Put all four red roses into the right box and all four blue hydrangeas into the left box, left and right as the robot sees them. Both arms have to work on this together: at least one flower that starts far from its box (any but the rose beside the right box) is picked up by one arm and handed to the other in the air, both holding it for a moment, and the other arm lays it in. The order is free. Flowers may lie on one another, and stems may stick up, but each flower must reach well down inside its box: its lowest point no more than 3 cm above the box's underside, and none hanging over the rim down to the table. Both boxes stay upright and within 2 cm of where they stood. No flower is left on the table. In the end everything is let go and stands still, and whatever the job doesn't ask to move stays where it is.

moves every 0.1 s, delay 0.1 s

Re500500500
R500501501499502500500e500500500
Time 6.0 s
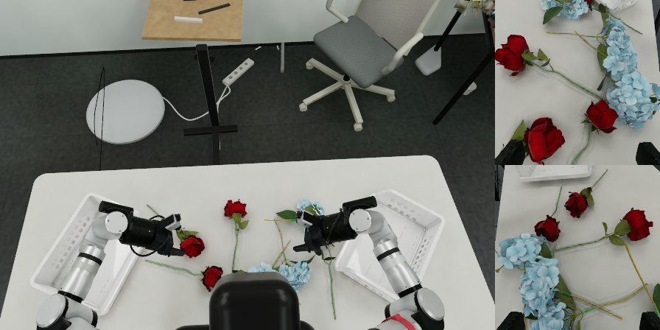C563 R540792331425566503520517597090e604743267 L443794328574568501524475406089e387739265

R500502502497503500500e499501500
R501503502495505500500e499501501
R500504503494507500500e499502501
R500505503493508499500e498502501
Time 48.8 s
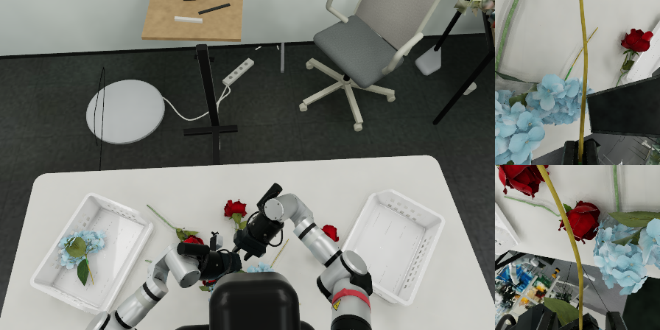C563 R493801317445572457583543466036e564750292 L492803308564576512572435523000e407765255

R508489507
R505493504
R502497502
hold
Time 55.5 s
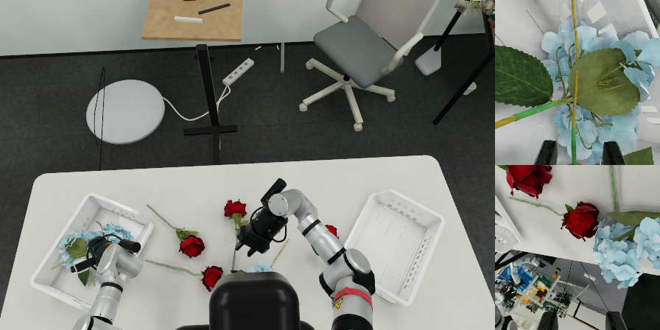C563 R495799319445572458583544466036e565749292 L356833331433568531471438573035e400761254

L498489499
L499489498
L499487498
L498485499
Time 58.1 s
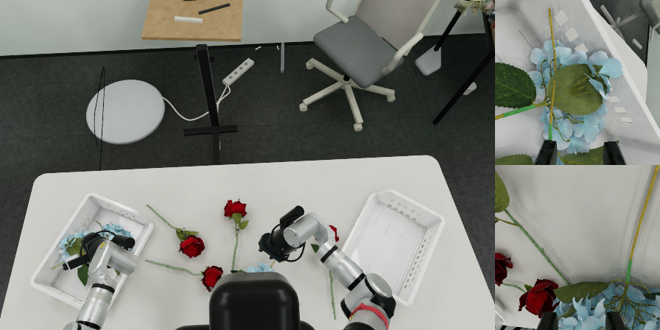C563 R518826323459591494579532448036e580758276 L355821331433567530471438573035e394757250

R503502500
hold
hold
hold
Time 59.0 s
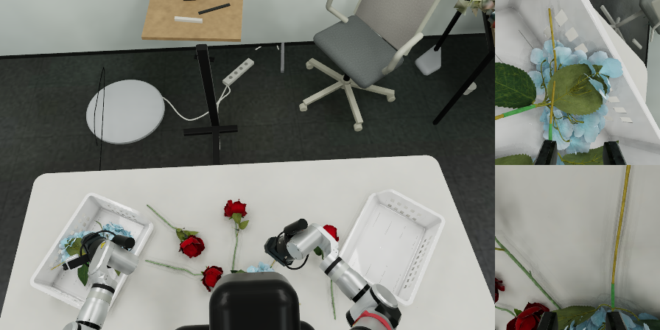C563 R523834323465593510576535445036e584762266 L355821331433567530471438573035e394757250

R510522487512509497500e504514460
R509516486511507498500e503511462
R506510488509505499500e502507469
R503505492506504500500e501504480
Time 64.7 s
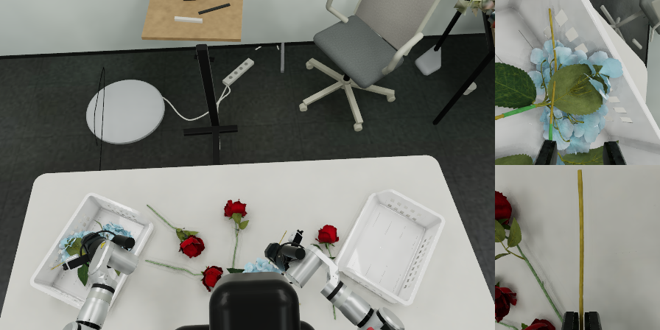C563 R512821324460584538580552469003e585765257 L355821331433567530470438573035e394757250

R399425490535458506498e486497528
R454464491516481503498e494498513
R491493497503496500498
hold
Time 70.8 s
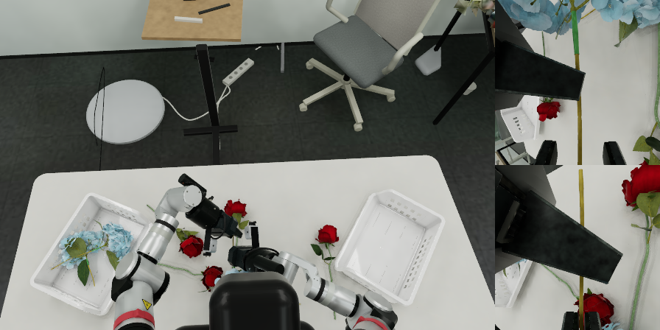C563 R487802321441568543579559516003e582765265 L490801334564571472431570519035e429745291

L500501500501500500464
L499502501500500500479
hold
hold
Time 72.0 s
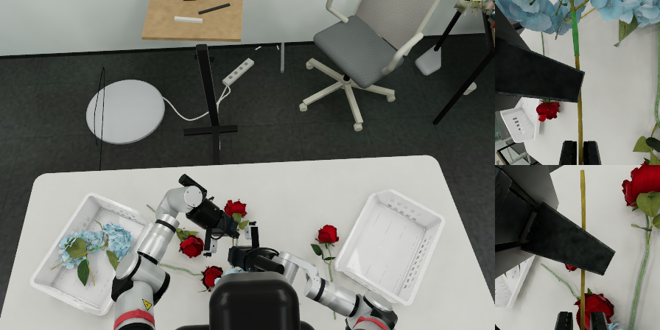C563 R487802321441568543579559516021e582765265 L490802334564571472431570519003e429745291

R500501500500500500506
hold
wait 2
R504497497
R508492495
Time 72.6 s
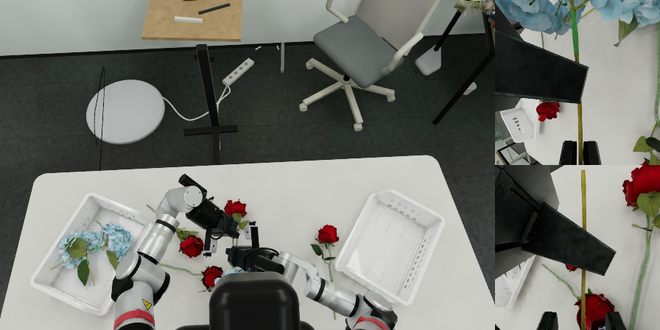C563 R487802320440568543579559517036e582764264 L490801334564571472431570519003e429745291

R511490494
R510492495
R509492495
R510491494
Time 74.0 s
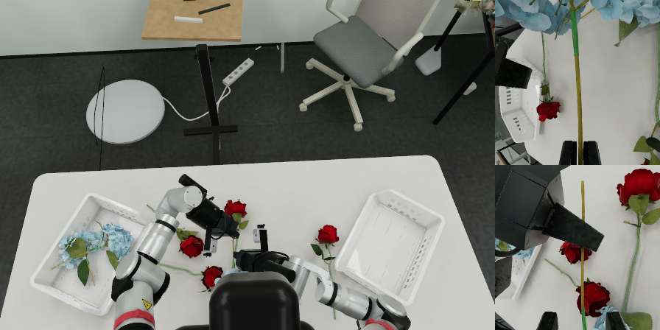C563 R493795316440568543579559516036e589761262 L490801334564571472431570519003e427745291

hold
L495500501502501501497e495500499
L480501504508506503497e486498498
L460503506516513506497e474495497
L443504507520518510497e463491495
L431503504522523513497e457486493
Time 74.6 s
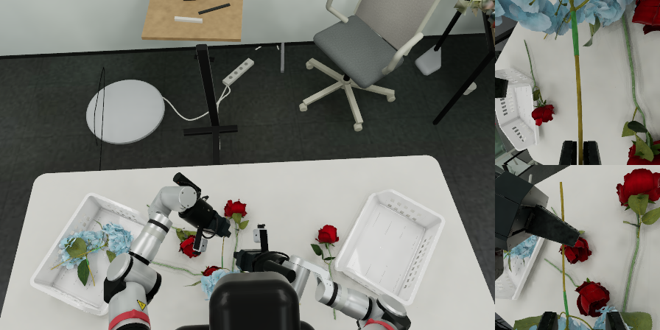C563 R493795316440568543579559516036e589761262 L476802336554581477432558545003e419743289

L423502499522528516497e453482489
L419501492520530517497e452479486
L422499487515531517497e455477483
L428498483511529517497e461477483
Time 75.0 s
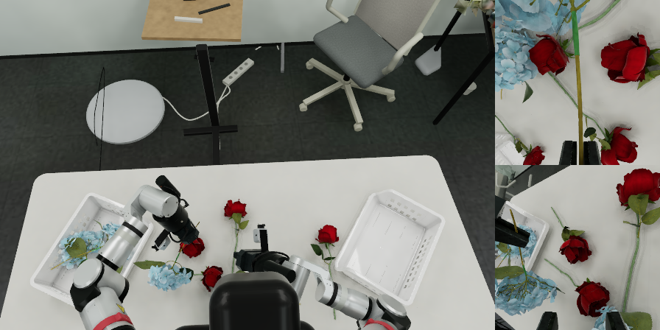C563 R493795316440568543579559516036e589761262 L445801333524596485452525584003e402735284

L440497482507525515497e468479483
L454497483504520511497e476483486
L472498488502512507497e486489491
L488500495500504503497e494496496
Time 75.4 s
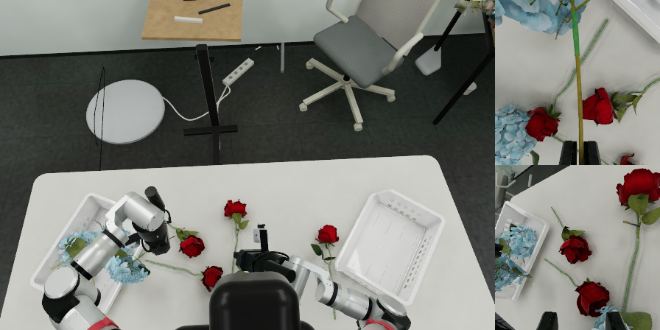C563 R493795316440568543579559516036e589761262 L426800326504599488476513596003e392729279

L497501499
hold
hold
hold
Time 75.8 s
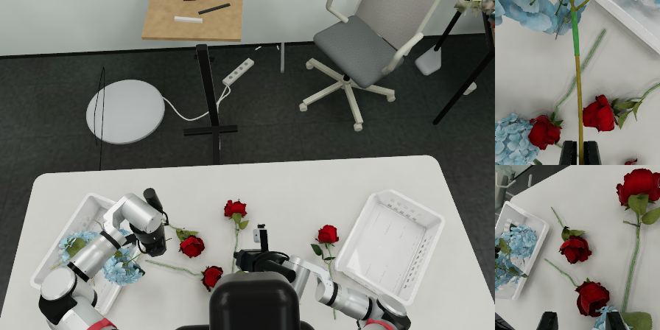C563 R493795316440568543579559516036e589761262 L425800325503599488477513596003e391728278

L499501500500501500497e500501499
L495504500501503501497e499501499
L489508501502506503497e498502497
L482512501502510505497e498504496
L477515501503513506497e498505495
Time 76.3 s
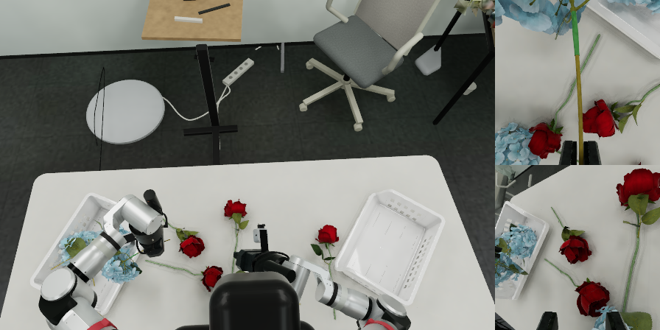C563 R493795316440568543579559516036e589761262 L422802325499599489484511598003e391729277

L473517501503516508497e497506494
L469518500502519509497e497506494
L466519500501521510497e497507493
L462519499500522512497e497508492
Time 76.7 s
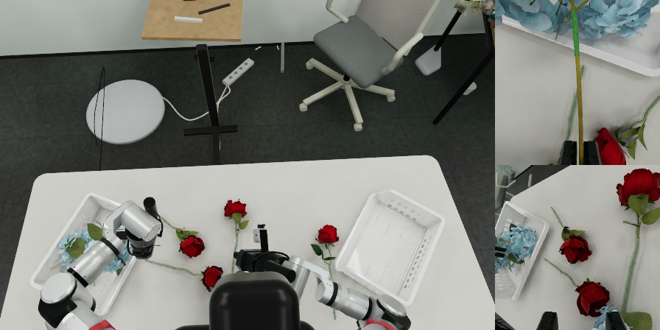C563 R493795316440568543579559516036e589761262 L408810326482598495514507599003e389731274

L461518497498524513497e496508491
L460517496497526513497e496508490
L460516496496527514497e495508489
L459514495494527515497e496508489
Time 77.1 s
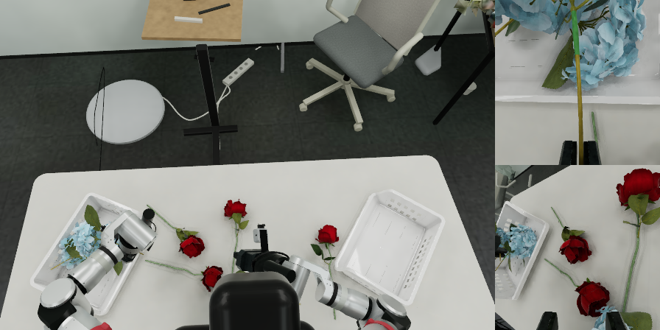C563 R493795316440568543579559516036e589761262 L394816325465594501544516588003e388734271

L460512495492528515497e496508489
L462510495491528515497e496507488
L465508494490526516497e496506489
L467506494489525516497e496506489
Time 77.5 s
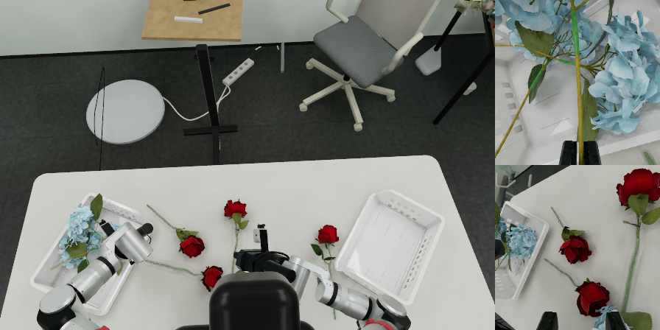C563 R493795316440568543579559516036e589761262 L378820323447584508570539560003e387737266

L470504495489524515497e496505488
L474503494489522513497e496505489
L478502495489520512497e496504490
L481501496490518512497e497503491
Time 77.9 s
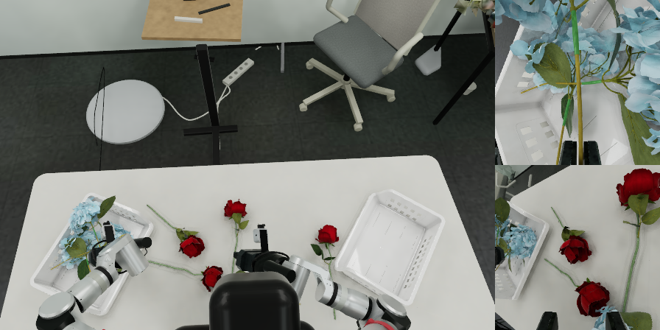C563 R493795316440568543579559516036e589761262 L366821321434574516575562524003e386739262

L484501497491515510497e498503493
L487501496493512508497e498502494
L491500498495509506497e498502495
L495500498497505504497e499501497
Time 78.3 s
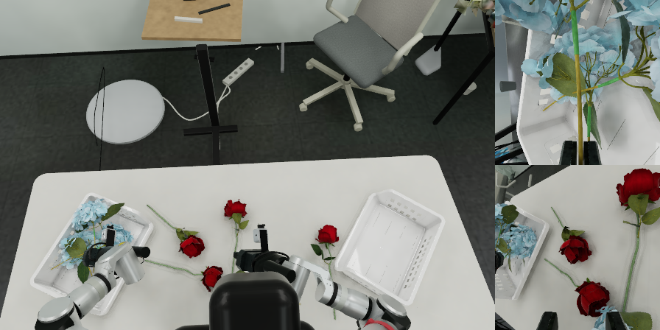C563 R493795316440568543579559516036e589761262 L360821320429567521568573501003e385740260

Le500501499
hold
hold
hold
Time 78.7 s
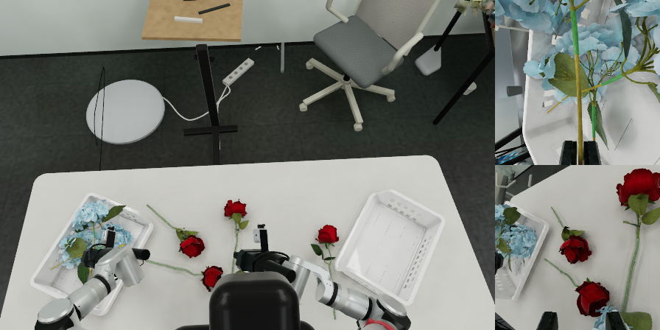C563 R493795316440568543579559516036e589761262 L359821319428565522567575497003e385741259

hold
L500506500
L500512500
L501516500
L501510500
L501509500
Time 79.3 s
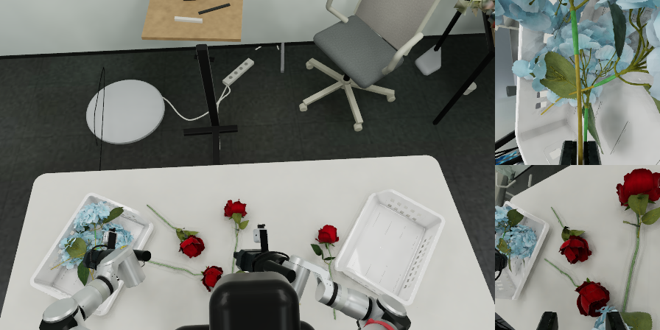C563 R493795316440568543579559516036e589761262 L359825319428565522567575497003e387744259

L500512501
L501515501
L501509502
L501508502
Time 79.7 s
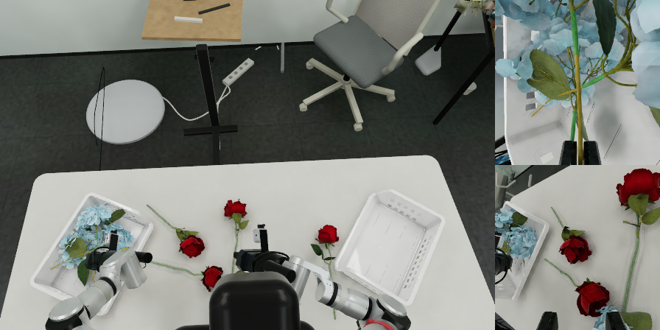C563 R493795316440568543579559516036e589761262 L359830319427565522566575497003e389746260

L501511502
L502515501
L501509501
L501505501
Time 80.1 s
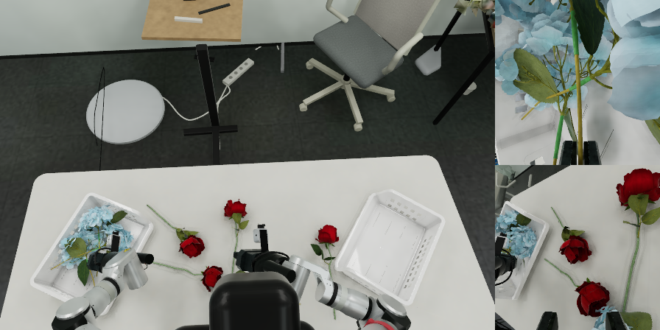C563 R493795316440568543579559516036e589761262 L359834319428565522567575497003e391749261

L500504502
L501504502
L501503502
L501501502500500499533
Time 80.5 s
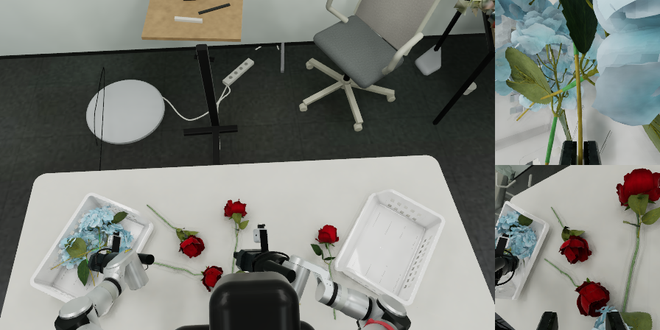C563 R493795316440568543579559516036e589761262 L359836319427565522566575497003e393750261

L501500501500500499533
L501500502500500500524
L500499502500500500505
hold
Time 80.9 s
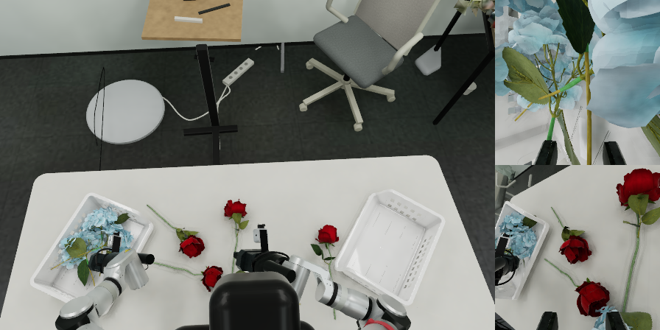C563 R493795316440568543579559516036e589761262 L359836319428566521567574497035e393750261

hold
hold
L504495499
L509492498
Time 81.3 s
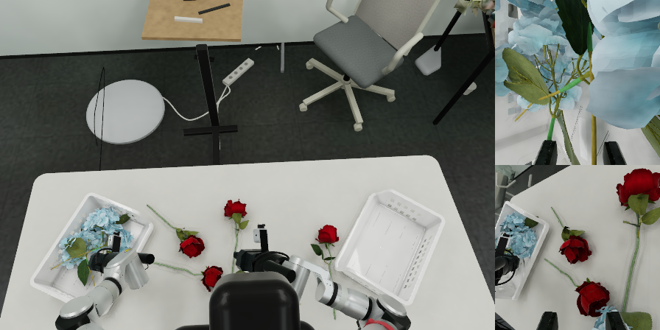C563 R493795316440568543579559516036e589761262 L360836319428566521567574497035e393750261

L507494497
L504493497
L504489497
L505487497
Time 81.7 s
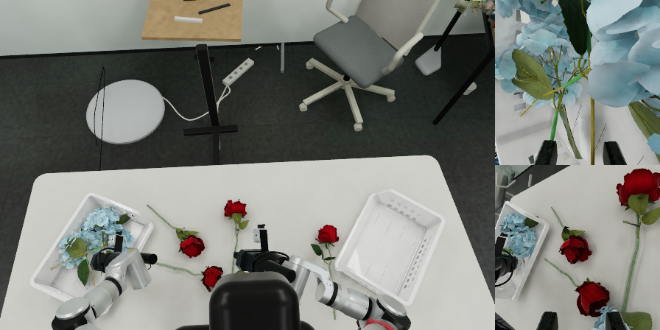C563 R493795316440568543579559516036e589761262 L363832319428566522567574497035e391748261

L503491498
L500491498
L500488498
L499485499
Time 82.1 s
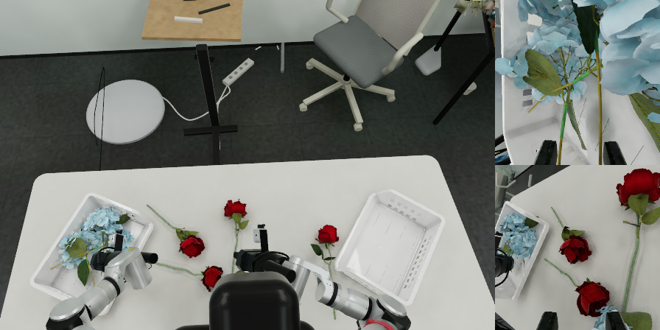C563 R493795316440568543579559516036e589761262 L364828318428566522567574497035e389746260

L499488499
L498488499
L499487499
L499490499
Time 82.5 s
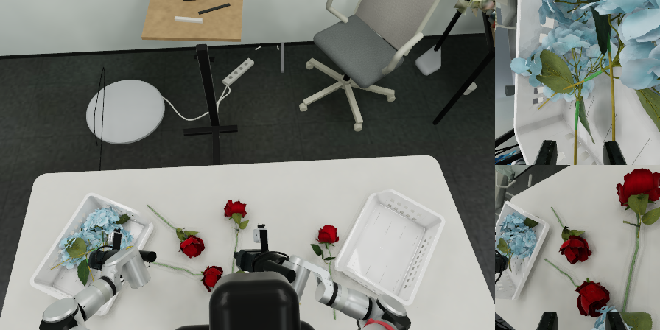C563 R493795316440568543579559516036e589761262 L364822318428566522567574497035e386743259

L499496499
hold
hold
hold
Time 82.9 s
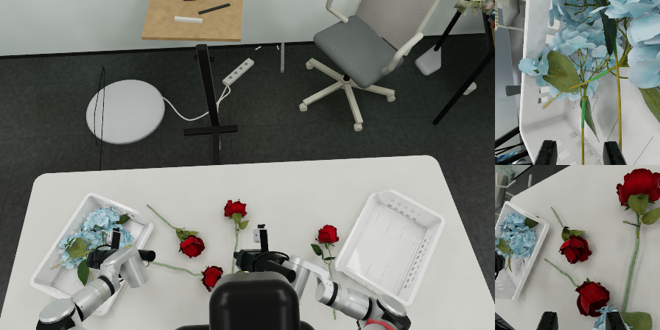C563 R493795316440568543579559516036e590761261 L364821318428566522567574497035e385741259

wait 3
R510508502500502498500e503500495
R536530506499507492500e510500482
R573558506498512483500e518498466
R606578495496515476500e524493453
R628584477493514471500e526487446
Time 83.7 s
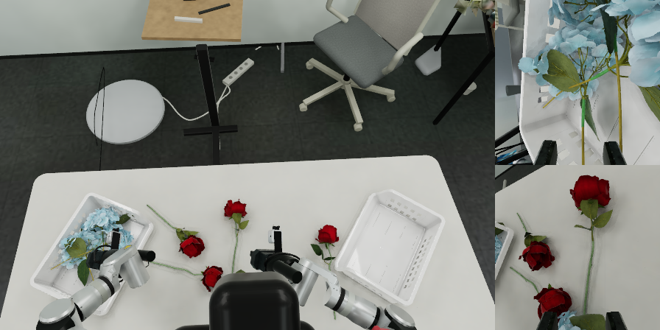C563 R514810319458576549589545506036e594760253 L364821318428566521567574497035e385741259

R636578457491511468500e524482446
R628561446490508470500e520479452
R604542446490504475500e515480462
R566522462494502484500e509486477
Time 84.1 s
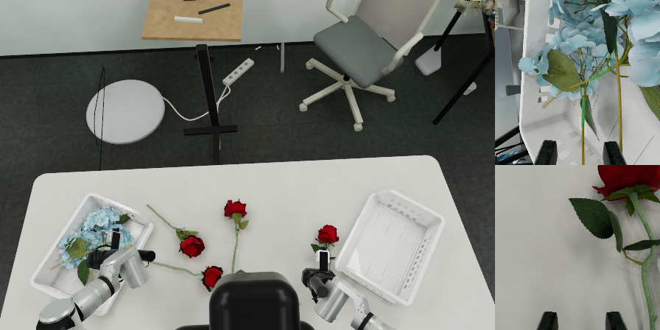C563 R571839303505590543600500490036e604754234 L364821318428566521567574497035e385741259

R527508483497501494500e504493490
R506502496
hold
hold
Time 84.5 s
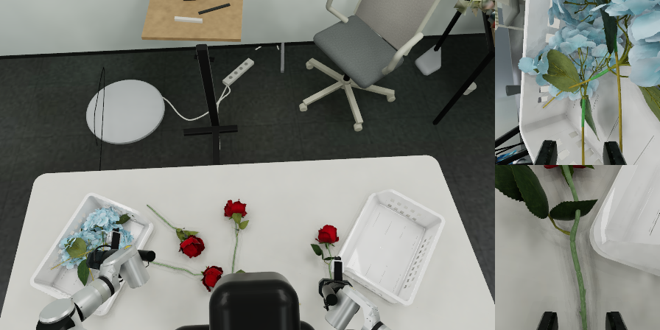C563 R578841299510591540599494490036e606751230 L364821318428566521567574497035e385741259

hold
R501505500500498500500
R501510499500496500500
R501513500500496500500
R500514502
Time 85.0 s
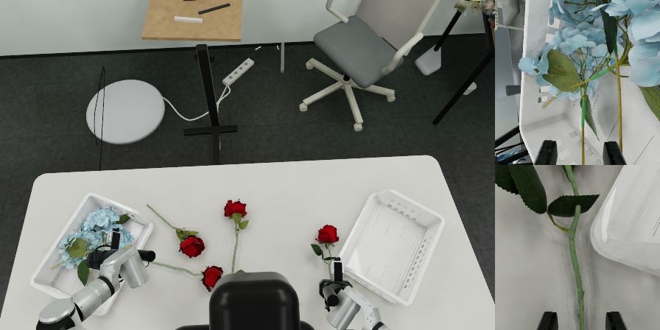C563 R578844299508591541600494493036e605751230 L364821318428566521567574497035e385741259

R500512503500498500500
R499511504
R500511505
R498509504
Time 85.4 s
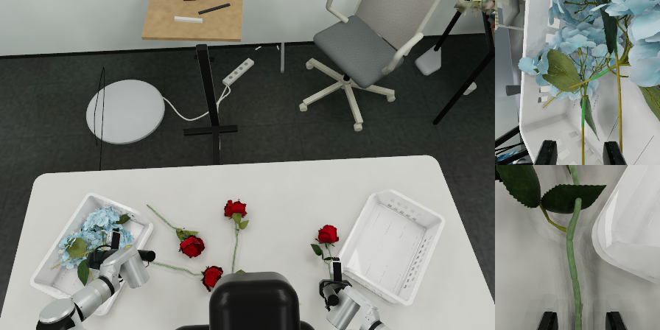C563 R579849300508591541600493495036e604753232 L364821318428566521567574497035e385741259

R498507503
R498504503
R499503502
R498502501501500500464
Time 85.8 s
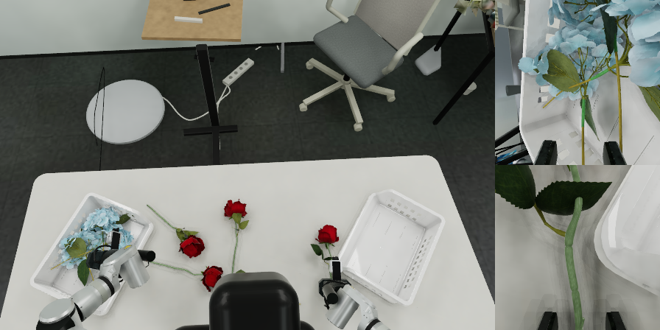C563 R579851302508591541600494495036e603755233 L364821318428566521567574497035e385741259

R498501500500500500464
R498500499500500501479
hold
hold
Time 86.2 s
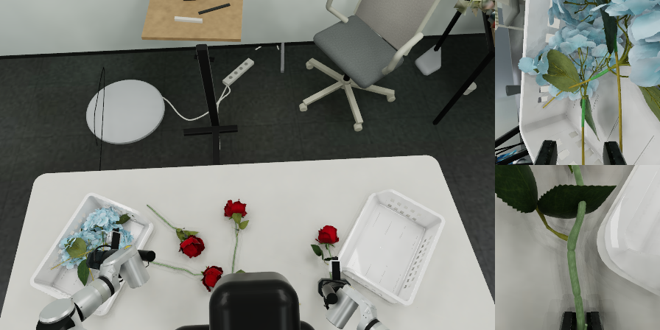C563 R579852301507591541600494495005e602755233 L364821318428566521567574497035e385741259

hold
R496496502
R492493505
R493494505
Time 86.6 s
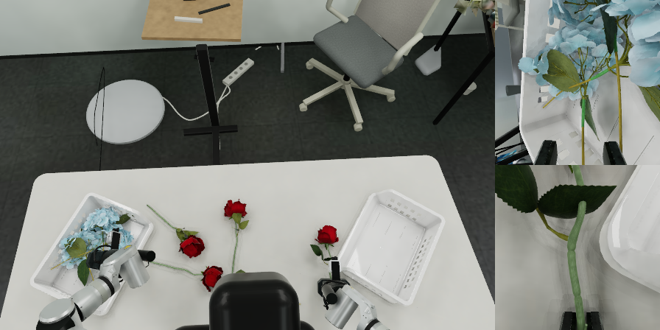C563 R578851302507591541600494495005e603755233 L364821318428566521567574497035e385741259

R495491503
R498487501
R500485501
R501487501
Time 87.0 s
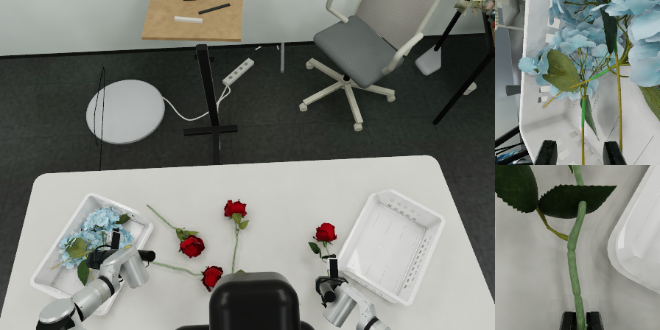C563 R576846303507591541600494496005e604754233 L364821318428566521567574497035e385741259

R500488500
R500486500
R501485500
R501486500
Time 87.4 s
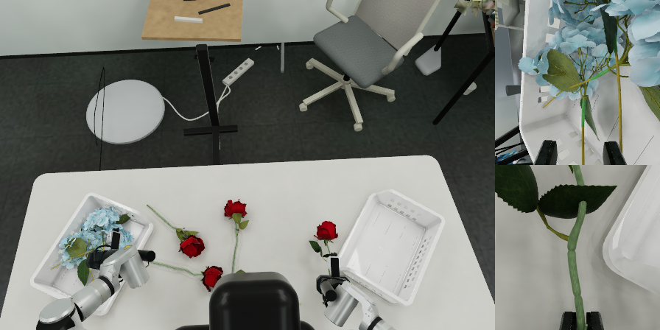C563 R576841303507591541600494496005e606751233 L364821318428566521567574497035e385741259

R501487500
R501486500
R501485500
R501486500
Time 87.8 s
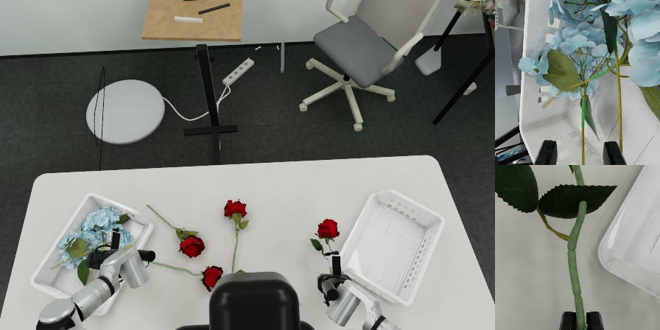C563 R576834303507591541600494496005e608748233 L364821318428566521567574497035e385741259

R501487500
R501486500
R501485500
R501486501
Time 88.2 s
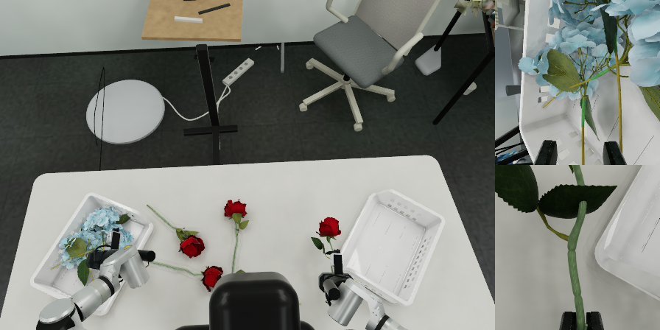C563 R576830303507591541600494496005e610745233 L364821318428566521567574497035e385741259

R501486501
R501486500
R501485500
R501486500
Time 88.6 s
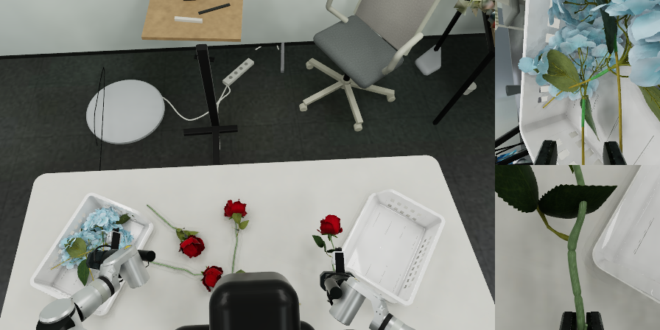C563 R576823303507591541600494496005e613741234 L364821318428566521567574497035e385741259

R501486500
R501486500
R501488500
R501493500
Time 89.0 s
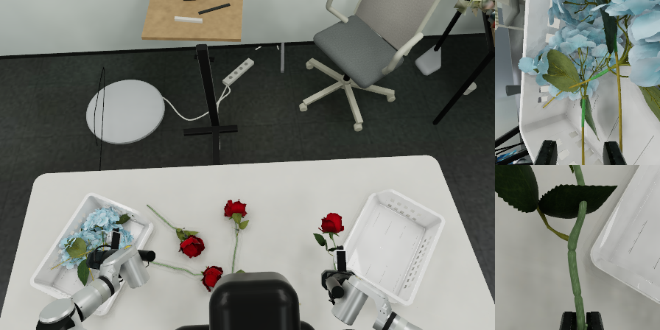C563 R576818303507591541600494496005e614738234 L364821318428566521567574497035e385741259

R501498500
hold
hold
R506501503500503499496e499502502
R521503511499509497496e499503507
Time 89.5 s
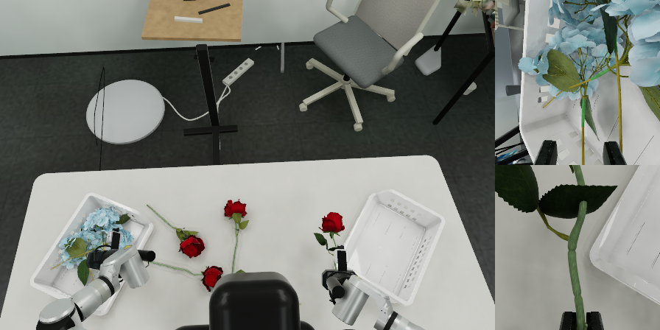C563 R576817303508591541600494495005e614737235 L364821318428566521567574497035e385741259

R539504522500516496496e499505512
R555502531501523496496e498505517
R566499534501529496496e498505521
R569493534502533497496e497506524
